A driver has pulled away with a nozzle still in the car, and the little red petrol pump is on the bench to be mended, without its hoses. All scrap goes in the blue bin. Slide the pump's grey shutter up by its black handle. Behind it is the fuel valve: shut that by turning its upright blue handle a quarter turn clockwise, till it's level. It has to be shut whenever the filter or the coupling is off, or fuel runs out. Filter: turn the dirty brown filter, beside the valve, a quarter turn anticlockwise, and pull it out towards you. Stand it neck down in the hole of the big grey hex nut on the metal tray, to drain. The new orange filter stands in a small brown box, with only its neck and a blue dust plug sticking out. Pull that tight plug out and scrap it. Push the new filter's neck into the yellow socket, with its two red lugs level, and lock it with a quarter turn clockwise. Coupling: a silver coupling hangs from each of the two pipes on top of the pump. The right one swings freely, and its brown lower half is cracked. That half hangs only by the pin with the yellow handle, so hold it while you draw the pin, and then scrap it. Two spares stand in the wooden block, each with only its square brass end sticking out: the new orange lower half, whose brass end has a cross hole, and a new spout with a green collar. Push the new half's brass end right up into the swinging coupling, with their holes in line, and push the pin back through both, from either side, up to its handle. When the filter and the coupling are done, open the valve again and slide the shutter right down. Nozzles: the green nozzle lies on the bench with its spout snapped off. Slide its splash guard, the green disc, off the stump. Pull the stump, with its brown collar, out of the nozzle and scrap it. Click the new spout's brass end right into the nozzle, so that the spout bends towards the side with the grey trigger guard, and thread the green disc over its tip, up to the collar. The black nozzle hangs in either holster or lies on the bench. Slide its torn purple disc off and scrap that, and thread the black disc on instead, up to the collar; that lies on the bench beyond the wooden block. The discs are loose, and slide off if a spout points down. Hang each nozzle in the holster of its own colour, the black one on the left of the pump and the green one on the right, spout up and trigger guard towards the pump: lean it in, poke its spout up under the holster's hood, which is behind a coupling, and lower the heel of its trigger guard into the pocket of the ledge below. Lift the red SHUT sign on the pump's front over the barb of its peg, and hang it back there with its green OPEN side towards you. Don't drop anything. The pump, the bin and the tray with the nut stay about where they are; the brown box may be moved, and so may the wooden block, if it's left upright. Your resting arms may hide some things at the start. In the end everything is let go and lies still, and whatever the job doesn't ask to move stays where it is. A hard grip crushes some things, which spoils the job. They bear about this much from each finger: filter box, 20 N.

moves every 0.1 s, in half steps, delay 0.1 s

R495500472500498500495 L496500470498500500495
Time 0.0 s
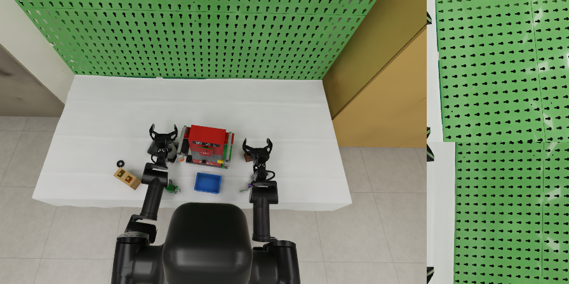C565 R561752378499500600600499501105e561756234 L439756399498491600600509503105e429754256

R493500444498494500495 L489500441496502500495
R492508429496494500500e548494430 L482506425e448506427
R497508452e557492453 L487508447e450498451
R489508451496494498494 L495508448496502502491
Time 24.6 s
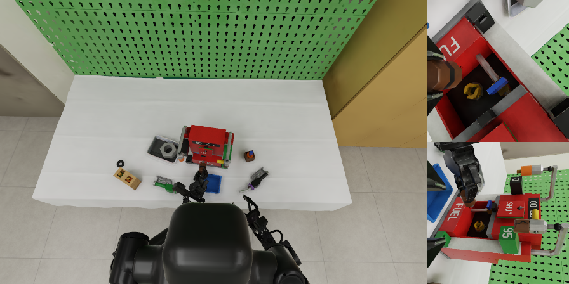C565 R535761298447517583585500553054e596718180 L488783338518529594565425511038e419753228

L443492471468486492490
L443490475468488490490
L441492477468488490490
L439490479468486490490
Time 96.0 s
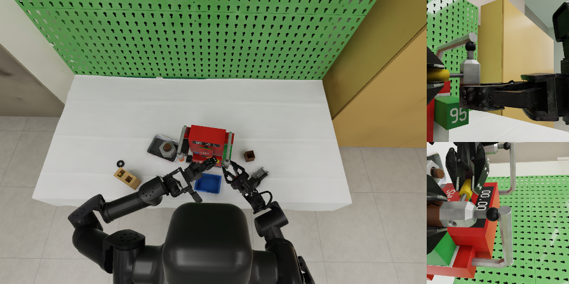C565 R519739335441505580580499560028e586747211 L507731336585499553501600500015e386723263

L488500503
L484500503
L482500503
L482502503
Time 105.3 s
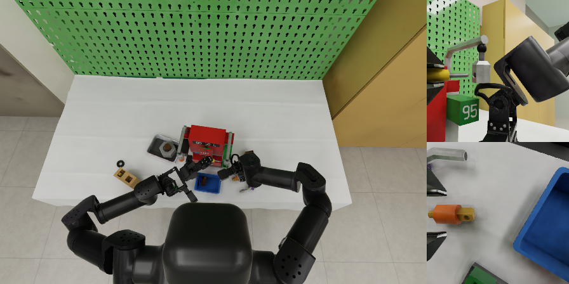C565 R543801336503600501463501593041e597700292 L503732337585499553501600500015e383720261

hold
R502528502
R502556502
R502552494
R500532494
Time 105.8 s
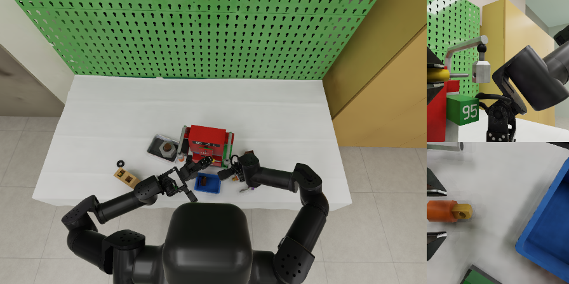C565 R544808337504600501463501593041e596703293 L503732337585499553501600500015e383720261

R500522500
R500514498
R500506496
hold
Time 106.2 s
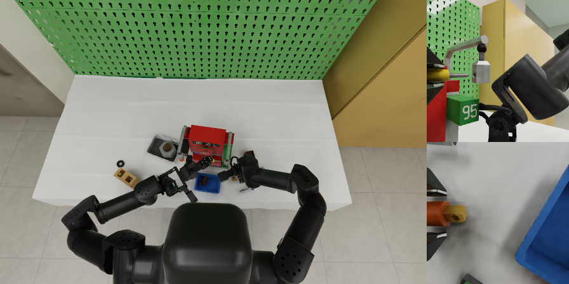C565 R544811337504600501463501593041e595705293 L503732337585499553501600500015e383720261

hold
R498502500502500500460
R498502500502500500460
R500502498500500500473
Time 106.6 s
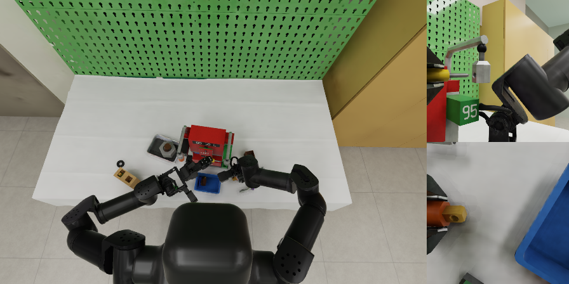C565 R544811337504600502463500593028e595705292 L503732337585499553501600500015e383720261

R500502498500500500473
R500500498500500500473
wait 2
R502456500
R500410500
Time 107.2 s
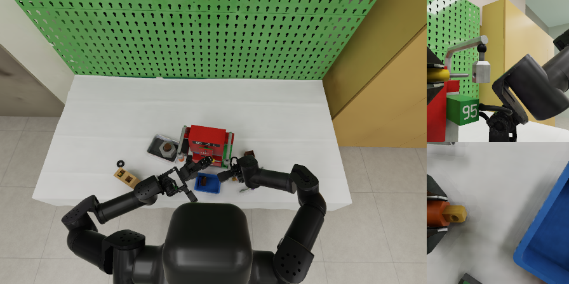C565 R544809335504600500463501593028e596703292 L503732337585499553501600500015e383720261

R497428512
R497470514
R502496502
R502496502
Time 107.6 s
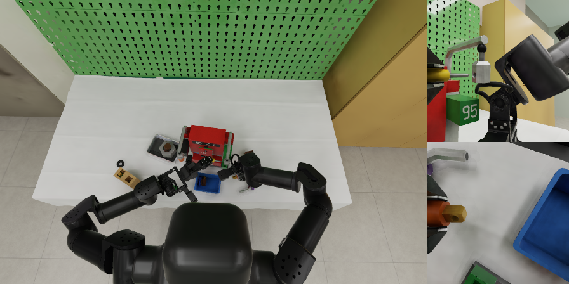C565 R543800336504600502463500593028e599699292 L503732337585499553501600500015e383720261

R502496502
R502496502
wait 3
R491474476503508514490
R483448451509518528490
R479438439508520532490
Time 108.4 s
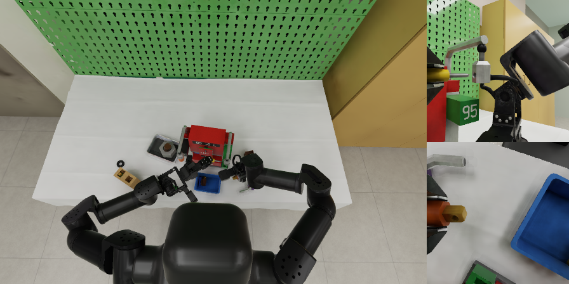C565 R542794332494600505469493595028e605698287 L503732337585499553501600500015e383720261

R479440437508520532490
R479444449508520534490
R480448455508520534490
R481454471508520532490
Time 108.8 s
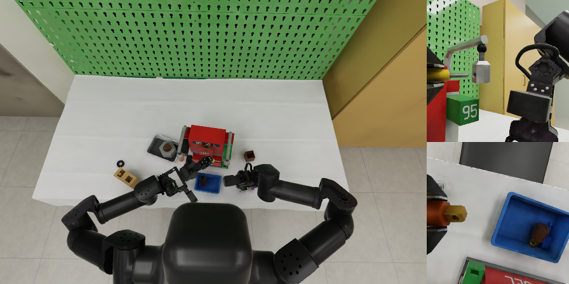C565 R537781321469594515489481598028e619697271 L503732337585499553501600500015e383720261

R481458477508520532490
R484464491510520533490
R484470497508520532490
R486474505506522530490
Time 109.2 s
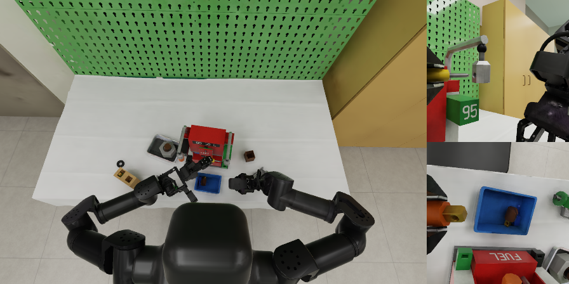C565 R533774320452584526507474596028e624696261 L503732337585499553501600500015e383720261

R485476511508522530490
R485478513508520532490
R487480513506520532490
R487482515508522530490
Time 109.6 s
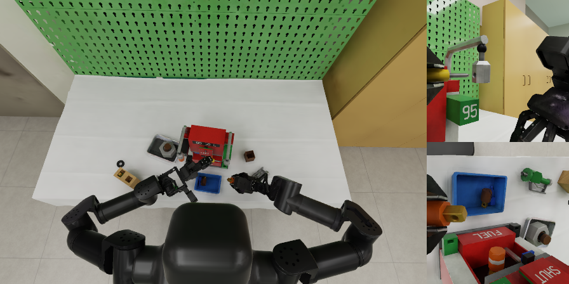C565 R530768323439569539528472592028e627696254 L503732337585499553501600500015e383720261

R487480515508522530490
R487482513506520532490
R487482515506520532490
R487484513506520530490
